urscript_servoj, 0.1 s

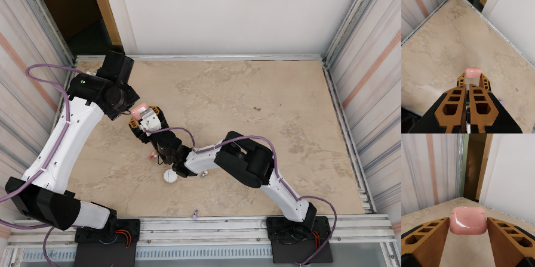R joints 63 134 78 59 30 -9, 350 201 157, 84 54 5, 54 -84 12, 60. L joints -20 81 89 -72 -15 -57, 313 235 276, 51 10 -85, 56 -79 25, 0. Camera -177 17 950, 49 -1 -87, -2 -100 1
servoj([1.1035, 2.3400, 1.3587, 1.0317, 0.5272, -0.1560]) # right
rq_move(90) # right
servoj([-0.3495, 1.4096, 1.5615, -1.2485, -0.2605, -0.9864]) # left
rq_move(255) # left

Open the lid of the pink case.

servoj([1.1175, 2.4288, 1.4969, 1.2075, 0.4301, -0.2857]) # right
rq_move(205) # right
servoj([-0.3567, 1.3920, 1.5820, -1.3349, -0.3033, -1.0231]) # left
